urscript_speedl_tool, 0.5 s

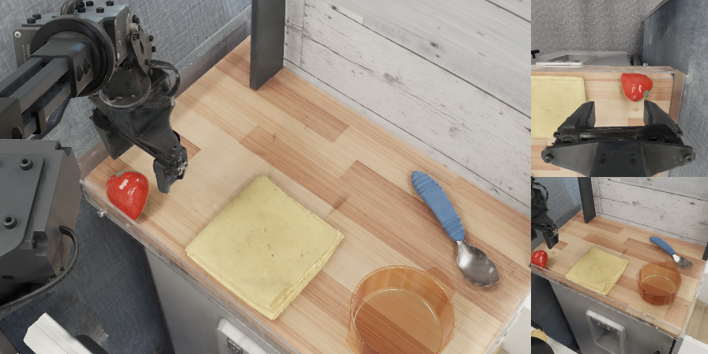R -106 518 368, 3 100 2, -77 1 63, 51. Camera 599, 0 83 56, 100 0 0

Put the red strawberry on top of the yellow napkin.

speedl(in_tool([0.015, 0.024, 0.023, 0.01, 0.02, 0.00]), a=5)
rq_move(0)
